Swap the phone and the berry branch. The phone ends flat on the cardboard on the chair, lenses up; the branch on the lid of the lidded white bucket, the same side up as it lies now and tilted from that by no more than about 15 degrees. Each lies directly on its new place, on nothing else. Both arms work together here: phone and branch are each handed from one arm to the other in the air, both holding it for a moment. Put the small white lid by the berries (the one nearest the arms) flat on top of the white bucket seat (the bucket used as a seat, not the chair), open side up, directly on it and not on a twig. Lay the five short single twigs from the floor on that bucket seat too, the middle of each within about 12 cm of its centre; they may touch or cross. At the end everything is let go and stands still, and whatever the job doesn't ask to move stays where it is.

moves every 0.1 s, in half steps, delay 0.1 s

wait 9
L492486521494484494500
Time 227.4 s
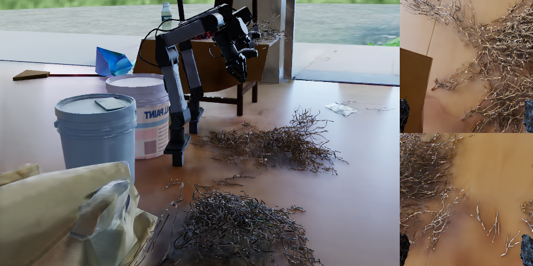C518 R543603727549587491484499401094 L563604860547588493484501401094

L481472540489470491500
L472460554483458485500
L464448553480454479500
L461442545478454476500
L463442541478456476500
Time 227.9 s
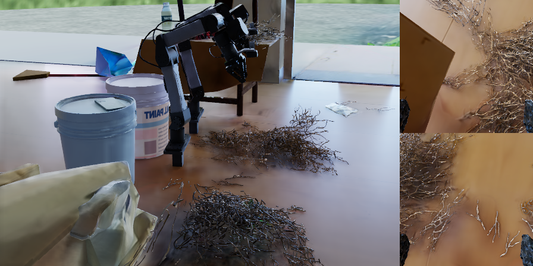C518 R543603727549587491484499401094 L558600873554584502513494401094

L465444541478456476500
L467442541478456474500
L467442539478456474495
L465440537480456471495
L465440537480456471492
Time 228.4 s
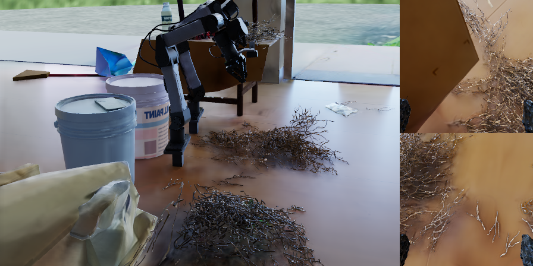C518 R543603727549587491484499401094 L553593884560579511540482410090

L463440537480456471492
L463440537480456473492
L462444533478456474492
L460450531478458476492
L460456531478458476492
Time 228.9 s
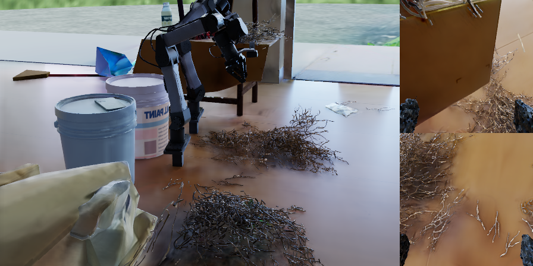C518 R543603727549587491484499401094 L545585896564572524564466431076

L462460531478458476492
L466464533478458476492
R475500484498506500500 L474470528482464475492
R447500468498512502500 L480474526484470477492
R424498456496516502500 L484476523486474479492
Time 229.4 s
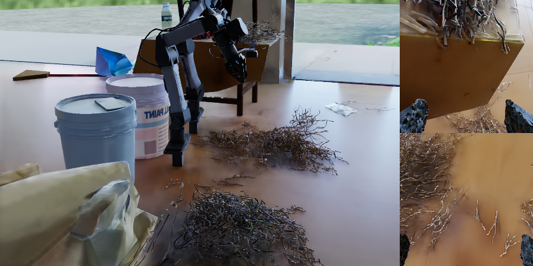C518 R540604722547587487478498402094 L537581906563569537577451459060

R430492471496512500500 L491476517492482481492
R422494482496510500500 L494476521494482480492
R419500484498510502500 L494476527496482478492
R408504475500514502500 L491474535498478476492
R427502488500510502500 L496478528500482480492
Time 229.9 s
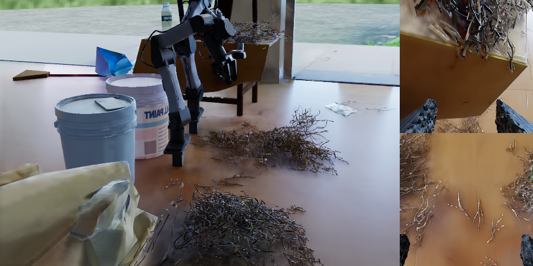C518 R525603713545586477464493407094 L533580912561566543579443475046

R429504491500508502500 L496480528502482478493
R427504492500508502500 L494480531502480478500
R415506484500514502500 L487478537504476476500
R431504495500508500500 L492472529506482477500
R436504499500506502500 L492472529506482477500
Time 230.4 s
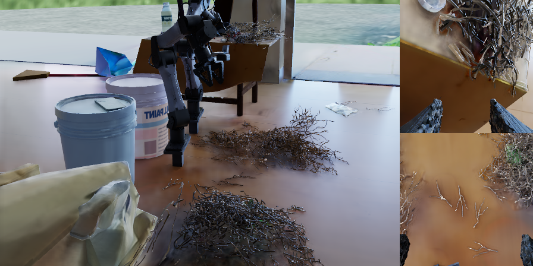C518 R511603706540586468453490413094 L530581918559564549577437489041

R434504497500508502500 L490472529506480475500
R423504490500512504500 L485476533506478475500
R440504501500508502500 L488474527508482477500
R442502502500506502500 L488472527508482477500
R438502503498506502500 L486470529508480477500
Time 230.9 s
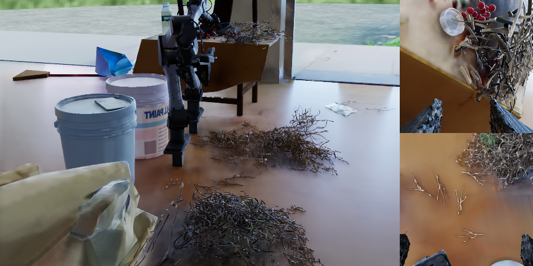C518 R497603700533586462443486419094 L526581924557560556572430502041

R423502496498512502500 L481470534506478475500
R444500502500506500500 L486472527506482479500
R450502502498506498500 L482470525504482480500
R448502498496508496500 L480470526502480480500
R433502491494514496500 L472470530502476478500
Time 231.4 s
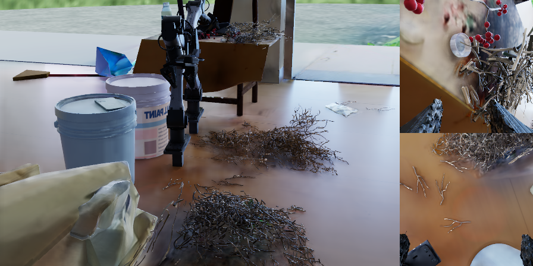C518 R479603696522586454430481431094 L520580930552556564563424516041

R451504492494508496500 L482472525503482482500
R453504488492506495500 L480472528501482482500
R446504482488508495500 L476470530499480482500
R430502475484514495500 L467466535497476482500
R448500476484508497500 L474462526501482484500
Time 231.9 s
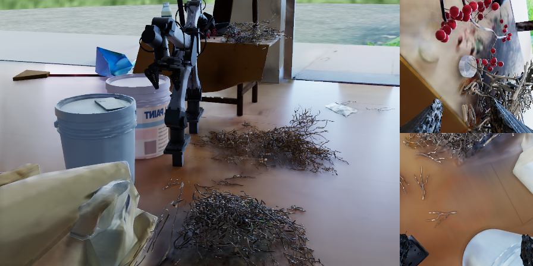C518 R464605694515584447421478443094 L514579935547556569552420529041

R448496476486504497500 L473462518497482484500
R442496478486506497500 L471468512493482485500
R426496480488510497500 L465468513489480485500
R444492482488506499500 L472480506489484487500
R445490486490502499500 L474486504487484485500
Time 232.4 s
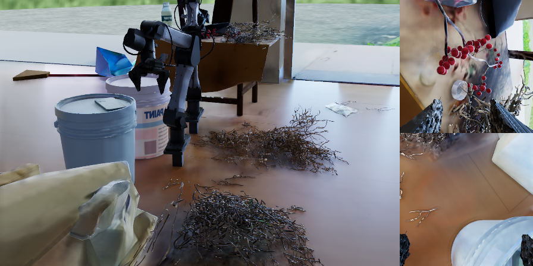C518 R450607692509582444415477452094 L507575940540556572543418539041

R439486491490502499500 L472488500485484485500
R423484494492506499500 L466482503483480483500
R441482494492502499500 L474484500485484485500
R446486500494500496500 L476492496483486485500
R444488508496500494500 L473496494483484483500
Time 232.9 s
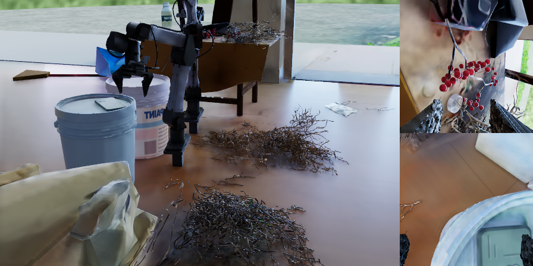C518 R433608692504582443412476458094 L500573942534560572530420552041

R437492513497502492500 L468496496481482483500
R455496513499500490500 L478496496483484485500
R471500514499498488500 L484502495485488485500
R483500515499496488500 L488508495487490487500
R485500515497498486500 L488508497487490489500
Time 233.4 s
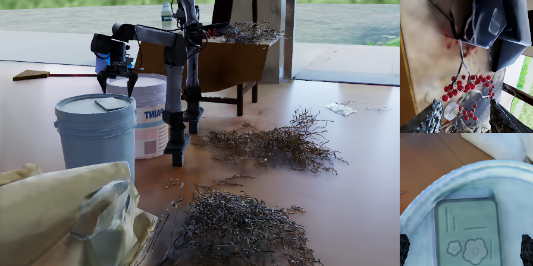C518 R420610694503583445410477462094 L494574943531565570519424562041

R489500513497498486500 L490502499491492489500
R497498508497498488500 L492500501493494490500
R500494506497496488500 L492500499493494492500
R504494506495496488500 L496498498495496492500
R502494506495498488500 L496498498496496494500
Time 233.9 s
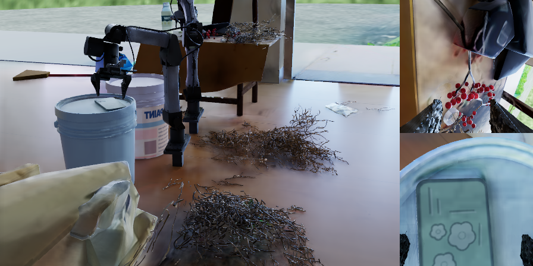C518 R415611696504584446410479462094 L492575944530567568514426566041

R504496506497500488500 L496498496496496494500
R506494504497500488500 L496498498496496494500
R508492503497498488500 L494498498498496494500
R512492503495498488500 L496498498
R516492501495498488500 L498498496
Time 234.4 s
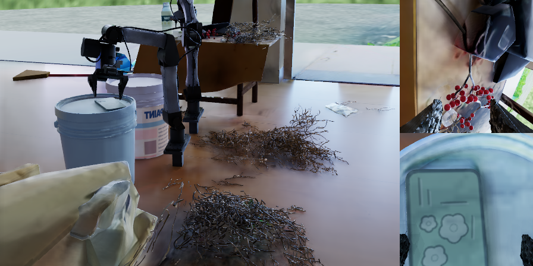C518 R412612697504584446410480462094 L491575945529568568510427568041

R520490500495498488500 L500498496
R520490498495498488500 L500498496
R520490498495498488500 L500498496
R518492499495500490500 L502498496
R512494499497500492500 L504498496
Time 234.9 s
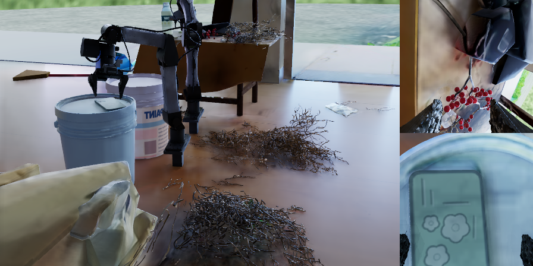C518 R414611697507583445409482462094 L491575945529568568510427568041

R508498501 L504498498
L504498498
L502496498
hold
hold
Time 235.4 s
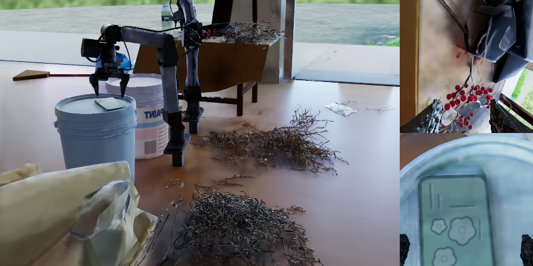C518 R415611697509583445409484462094 L491575944530568567509428568041

hold
hold
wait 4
R500516502505508490500 L508520521508500499500
R500532504508518477500 L517538543518502499500
R502542504510518473500 L525548560524502498500
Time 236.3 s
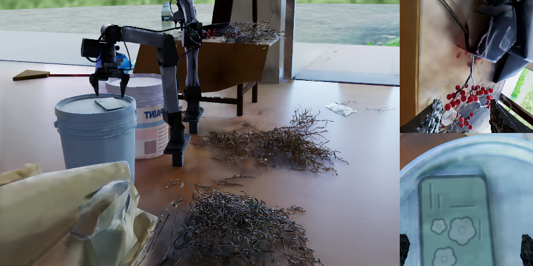C518 R415611697509583445408485463094 L492581945531569565508430571041

R502550504512514473500 L528524574534502501500
R502546504510508479500 L522492573537500505500
R504538504509506483500 L513482561533498506500
R504530504507506487500 L506478546527496506500
R502524504505504492500 L503488536519496507500
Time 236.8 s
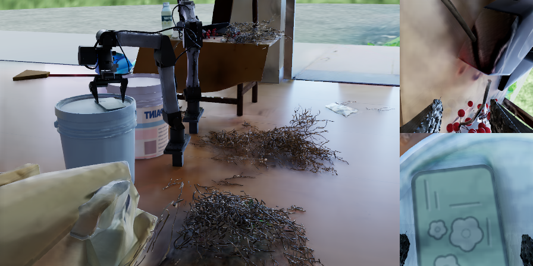C518 R415617697516584448406497467094 L496587955535562570508424564041

R502522502504504494500 L504492528515496507500
R500524502504504494500 L504496526512496505500
R498524502504504496500 L504502524510496505500
R496520500 L502504522508496505500
R494516500 L502502522508496505500
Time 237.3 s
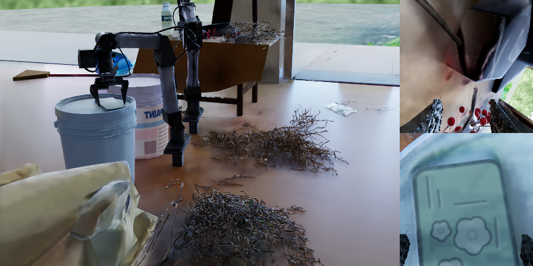C518 R416620698518584449406500467094 L498587957534560572508422562041

R494512500 L502502522508496505500
R496510500 L502504520506496506500
R496510500 L501504518506498506500
R496510500502504500460 L499504516506498506495
R496510500502502500460 L499504516504498506495
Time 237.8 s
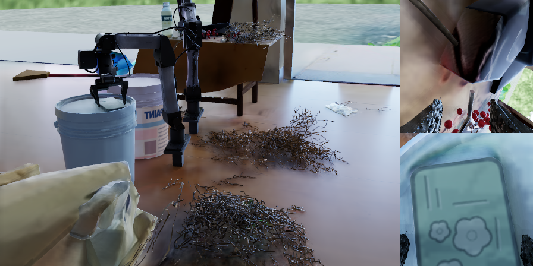C518 R415620698518583448405500468082 L498587958534559573508421561039

R498510502502502500460 L499506516504498506492
R498510502502500500460 L499506514504498506492
R498510502504500500460 L499506512504498506492
R498510502 L499502508504498504492
R498510502 L498498506504498502492
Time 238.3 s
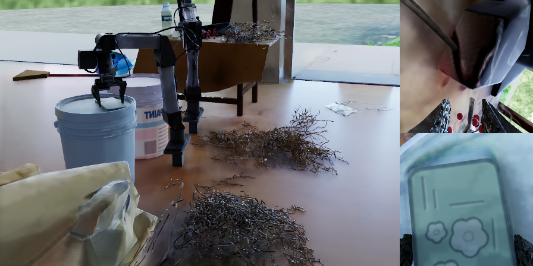C518 R415620698518583448405500468082 L498588960532559574509420560025

R498510502 L498496502502500502492
R500510502 L500496498500500500492
R500510502 L502496498500500500492
R500510502 L502496498500500500493
R500510502 L502498498500500500494
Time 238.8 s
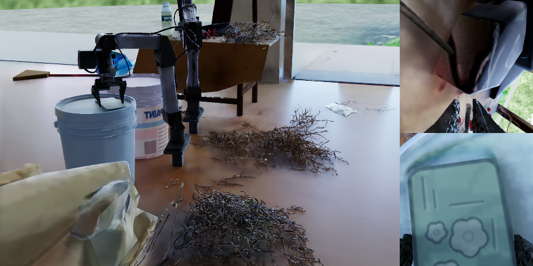C518 R415620698518583448405500468082 L498588961531559575509420559011

R500510504 L500496498500500500495
R500510504 L500498498500500500495
R500510504
R500510502 L500496498
R500510502 L500496498
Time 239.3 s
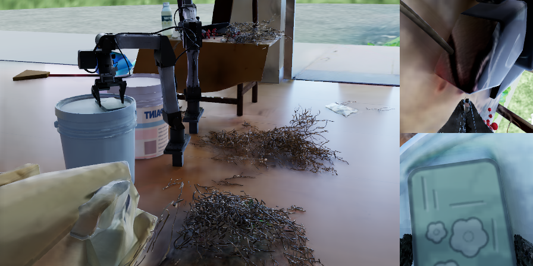C518 R415620698518583448405500468082 L498588961531558575509420559002

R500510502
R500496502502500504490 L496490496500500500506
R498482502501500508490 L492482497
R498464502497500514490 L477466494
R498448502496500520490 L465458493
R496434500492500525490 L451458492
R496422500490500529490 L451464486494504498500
